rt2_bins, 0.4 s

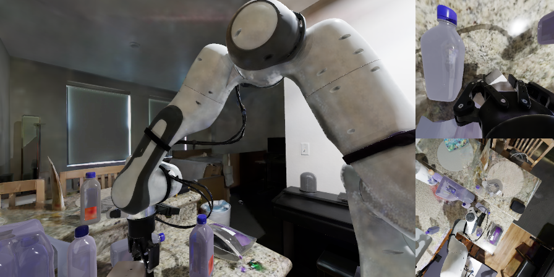R 520 186 23, -4 0 -100, -100 -8 4, 66. Camera 30 398 406, 71 -71 1, -71 -71 -2

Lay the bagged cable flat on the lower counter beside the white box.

0 128 128 128 128 128 128 63
